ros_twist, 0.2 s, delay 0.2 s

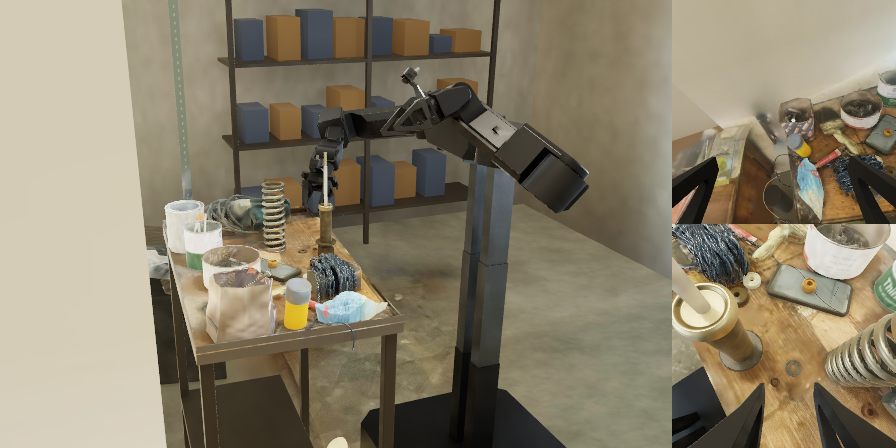R 405 -114 131, 44 53 -72, 81 -59 7, 37. L 349 303 436, 93 0 -37, -12 -95 -30, 99. Camera 975 1695 767, -31 -89 -34, -94 33 0

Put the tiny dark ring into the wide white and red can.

right_twist: {linear: {x: 0.020, y: 0.025, z: -0.113}, angular: {x: 0.01, y: -0.01, z: -0.10}}
right_gripper: {position: 0.039}
left_twist: {linear: {x: 0.000, y: 0.000, z: 0.000}, angular: {x: 0.00, y: 0.00, z: 0.00}}
left_gripper: {position: 0.099}
